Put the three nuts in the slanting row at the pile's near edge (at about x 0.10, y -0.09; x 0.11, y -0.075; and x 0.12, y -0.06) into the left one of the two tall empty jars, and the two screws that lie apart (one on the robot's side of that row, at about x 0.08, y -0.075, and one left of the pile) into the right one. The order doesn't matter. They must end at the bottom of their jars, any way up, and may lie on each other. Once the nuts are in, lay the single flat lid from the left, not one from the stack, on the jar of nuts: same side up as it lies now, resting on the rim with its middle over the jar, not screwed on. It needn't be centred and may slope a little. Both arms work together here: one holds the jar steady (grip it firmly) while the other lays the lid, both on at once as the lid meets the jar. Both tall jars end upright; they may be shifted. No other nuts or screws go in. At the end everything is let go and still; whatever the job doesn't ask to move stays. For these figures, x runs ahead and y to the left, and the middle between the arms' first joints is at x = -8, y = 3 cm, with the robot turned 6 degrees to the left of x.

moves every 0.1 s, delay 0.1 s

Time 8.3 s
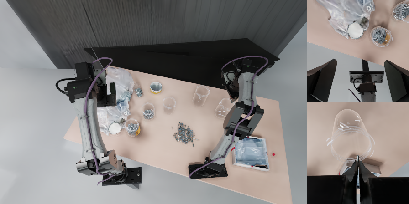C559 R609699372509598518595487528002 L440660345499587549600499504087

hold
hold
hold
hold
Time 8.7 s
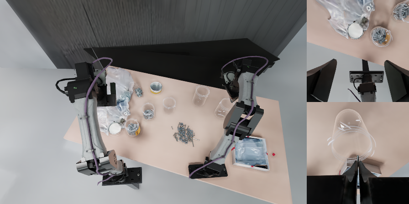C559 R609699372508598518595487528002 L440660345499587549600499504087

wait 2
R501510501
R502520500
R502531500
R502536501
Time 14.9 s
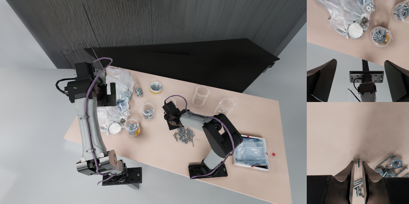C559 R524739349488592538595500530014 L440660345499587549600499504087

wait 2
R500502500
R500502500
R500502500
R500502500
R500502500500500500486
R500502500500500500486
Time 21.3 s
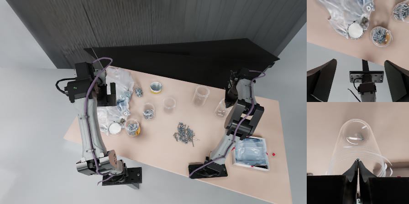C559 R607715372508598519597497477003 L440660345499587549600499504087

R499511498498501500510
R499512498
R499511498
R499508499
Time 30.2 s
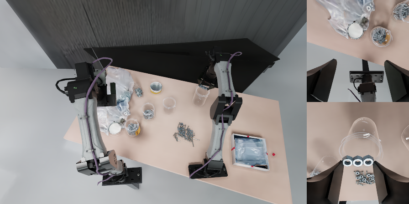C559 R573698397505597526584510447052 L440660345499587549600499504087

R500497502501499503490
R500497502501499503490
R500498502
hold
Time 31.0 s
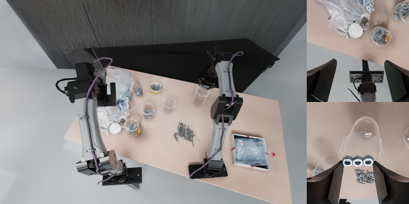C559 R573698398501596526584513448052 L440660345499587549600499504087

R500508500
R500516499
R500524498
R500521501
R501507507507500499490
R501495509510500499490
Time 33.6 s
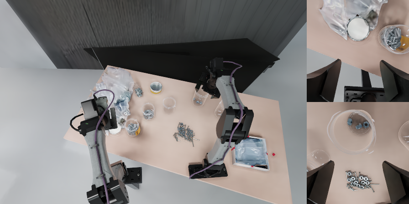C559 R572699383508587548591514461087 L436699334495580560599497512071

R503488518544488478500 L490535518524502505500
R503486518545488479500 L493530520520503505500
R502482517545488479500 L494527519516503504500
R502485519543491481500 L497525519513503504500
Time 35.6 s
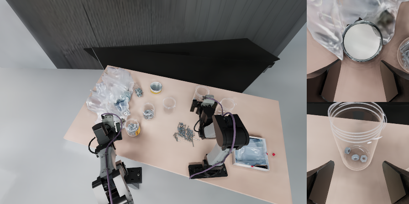C559 R572718383513516598599500487087 L435730338492565576599500511071

hold
hold
hold
hold
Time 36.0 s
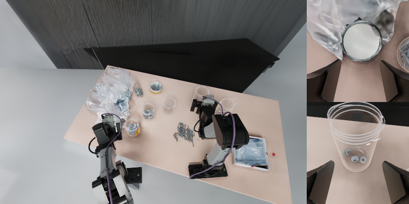C559 R572718384513515598599500486087 L435730338492565576599500510071

hold
R499491507506500500500 L503505500
R499483514513500500500 L506509501
R499492516510500500500 L505511501
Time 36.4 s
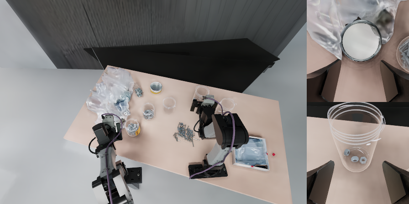C559 R572718384513514598599500486087 L436731337493565576600499509071

R499499517507500500500 L502510503
R499503515503500500500 L496507504502496501500
R499509512499500500500 L495507505502496501500
R500507511 L492503507502496502500
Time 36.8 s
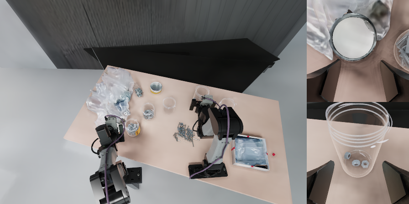C559 R572722388513512598599500487087 L439736337497567575600497507071

R500506511498500500500 L491501509502496502500
R501504511 L490499508502496502500
R501503511 L490499507501496501500
R502506510 L491499507500496501500
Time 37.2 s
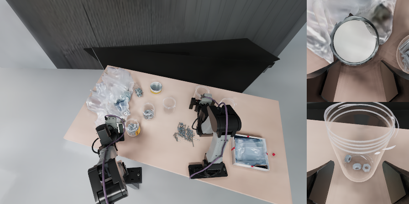C559 R571722391513511599599501487087 L437736339496565576600498507071

R502508509497499500500 L492499507500497501500
R503508509496500500500 L492499507499496501510
R502507510497499500500 L493499507498496500510
R502505510 L493499507498496500506
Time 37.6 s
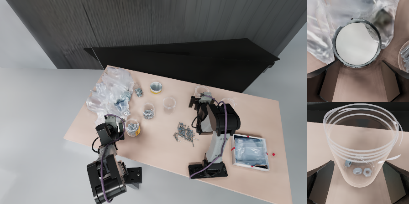C559 R571722394513511599599500487087 L437736341495564577600499507080

R503504510498500500500 L493499506498496500500
R503504507 L494499504498496500500
R503505504 L494499503498496500500
R503507502497500500500 L495499502498497500500
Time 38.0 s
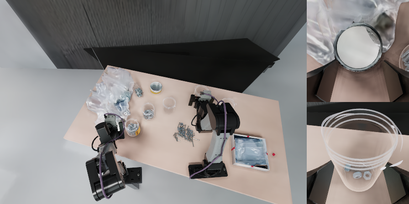C559 R571721396513510599599501487087 L436736342495564577600498507080

R503507501497500500500 L495499502498497500500
R503506501497500500500 L495499502498497500500
R503505502 L494499501498496500500
R503505502 L495499501498497500500
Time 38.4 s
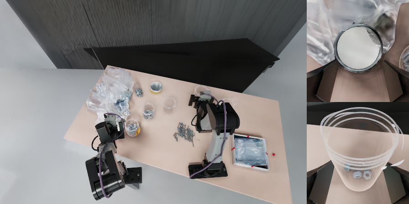C559 R571722396513511599599500487087 L436736343495564577600498508080

R503503501 L496499500
R503503500 L498499500
R501502500
hold
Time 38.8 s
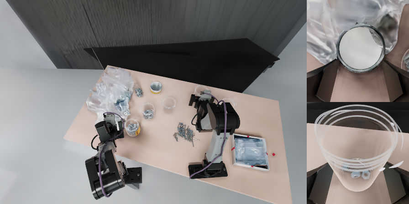C559 R572723396514513598599500486087 L435736343494565575600498510080

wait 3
L500499503
L500499504
L500499506
L500500507
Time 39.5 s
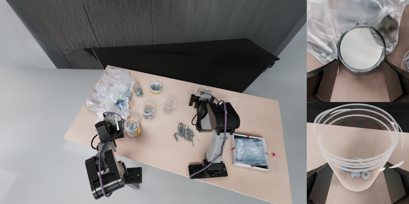C559 R572723397514513598599500486087 L435736343493566575599498510080

L500500505
L500499505
L500499503
L500499503
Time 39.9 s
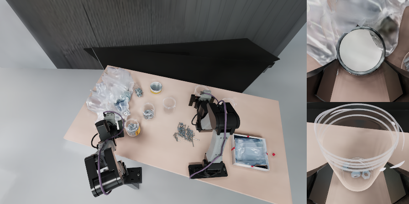C559 R572723397514513598599500486087 L435736344494566575599498510080

L500499503
L500499503
L500499503
L500499503
L500499502
hold
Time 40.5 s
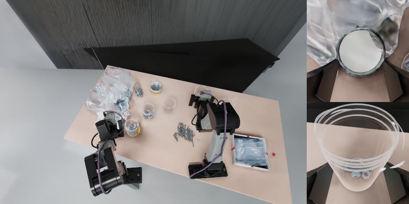C559 R572723397514513598599500486087 L435736344493566575599498510080

hold
hold
R500499500500500500473 L500499501501500501480
R500499500500500500473 L500499501501500501480
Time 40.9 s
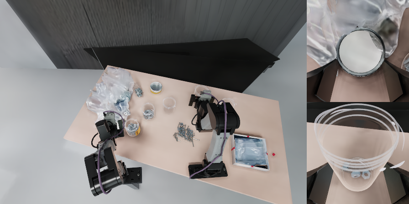C559 R572723397514513598599500486081 L435736345493565575599498510078

R500499500500500500481 L500500500501500500484
R500499500500500500481 L499500499500499500484
R500499500500500500481 L499501499500499500484
hold
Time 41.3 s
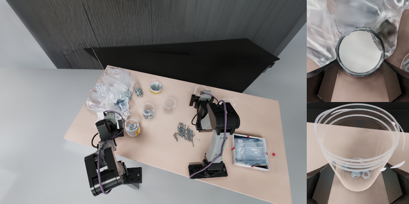C559 R572723397514513598599500486080 L435736345493565576600499510078

hold
R499493498500499500490 L500498493
R497486497 L501495488
R491485491500489500490 L503487480
R485485485501480500490 L504483472
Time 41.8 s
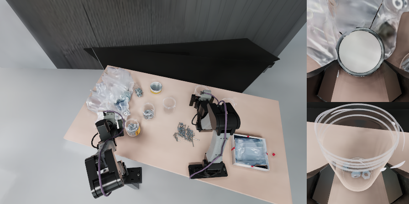C559 R572722396512514598599500488080 L435732345492562578599500510078

R479489479501472500490 L505472471495501499490
R472495475501468500490 L507466472492503497490
R465494474502465500490 L512451479491514497490
R462491474503463500490 L514438485492524497490
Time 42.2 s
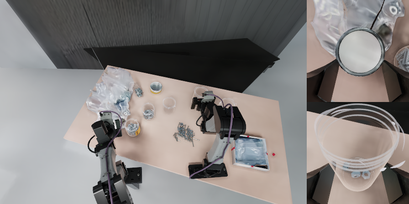C559 R568723391487516598599502513080 L433718341489559580599502512078

R463487473504463501490 L532439490492534497490
R463487472504462501490 L551446493491541497490
R463490469503462500490 L570465497490545496490
R462494467502462500490 L578476499490547496490
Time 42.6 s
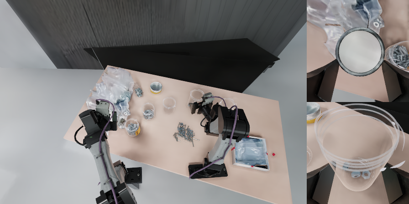C559 R561721385456513589590503544080 L440694344512560579598505482078

R463495467502462500490 L583489502491545496490
R465495468502463501490 L584492505493542497490
R472497475502470501490 L585495508496539497490
R478501479502477500490 L583496512497535498490
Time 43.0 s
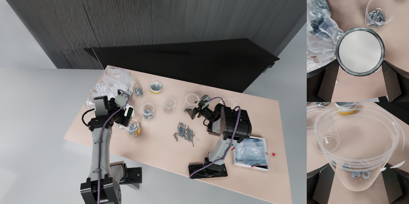C559 R552720378430512570571502570080 L466692349545565561580501440077

R485507484500485500490 L580497515498533498490
R491512489499491501490 L579495520501532498490
R494511492498495501490 L578492524503531497490
R496507495499497501490 L579491524504532497490
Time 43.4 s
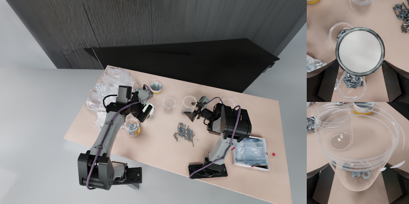C559 R549723374423512562563503578080 L491694355562568540557497418077

R497500497 L580492523503533497490
R497500497 L580493521502534496490
R497501497 L579495518501534497490
R497501496 L576499511498534498490
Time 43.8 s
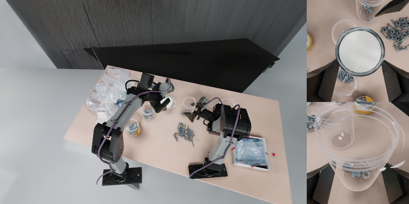C559 R549723374422511562563502578080 L517692368572565523529502404077

R498501497 L566503503496531499490
R498501497 L555506497494528500490
R499501497 L541509490493520501490
R499502498 L533511488492513501490
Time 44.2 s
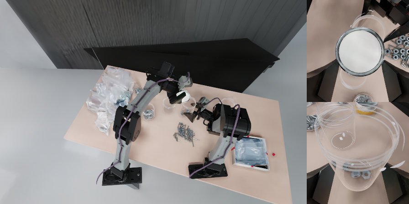C559 R549722374422511561562501579080 L539692376577564507504505400077

R499502498 L523512483491508501490
R500502498 L517510485492506501490
R500501498 L508508486492505501490
R500501498 L503506487492503501490
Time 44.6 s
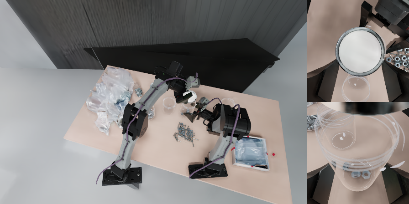C559 R549723374421511561561501579080 L546694376577564502499505400077

R500501498 L500505487492503501490
L499506486492503501490
L499506486492503501490
L499506486492503501490
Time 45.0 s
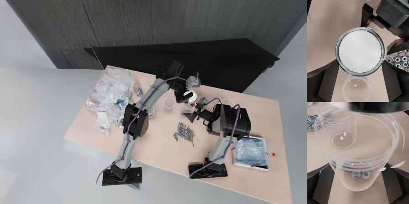C559 R549723373421511561561502579080 L546694376576565502499504400077

L500505488493503501490
L500504490495502500490
L500502493497502500490
L500501495
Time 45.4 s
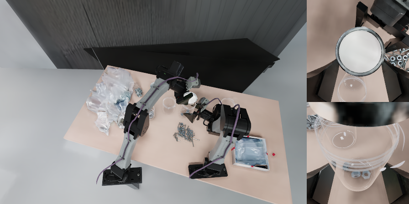C559 R549723373421511561561502579080 L546695373576565497497499400077

L500501497
hold
hold
hold
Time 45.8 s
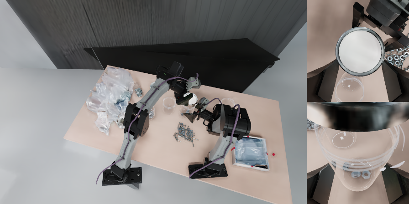C559 R549723373422511561562502579080 L546695372576565496497497400077

hold
L501507499
L502513498
L502515498
L504508501503500498490
L504501505505499497490
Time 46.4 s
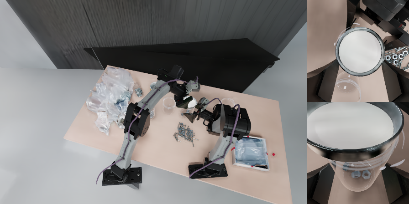C559 R549723373422511561562502579080 L546701371575565493496494400077

L501503503504499499490
L500502502503498500490
L499502502503498501490
L498502502502498501490
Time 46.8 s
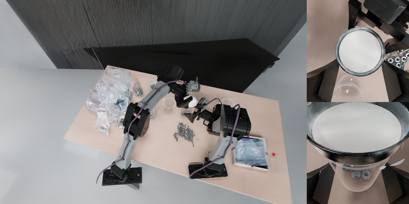C559 R549723373422511561562502579080 L547701371577563494495497400077

L497502501502498502490
L497502501502498502490
L497502501502498502490
L497502501501498502490
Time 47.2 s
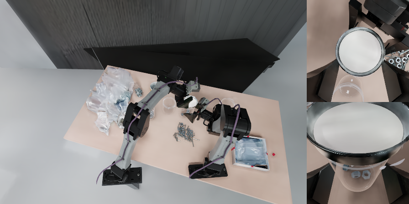C559 R549723373422511561562502579080 L547701371578563494495497400077

L497502501501498502490
L497502501501498503490
L497502501
L498502500
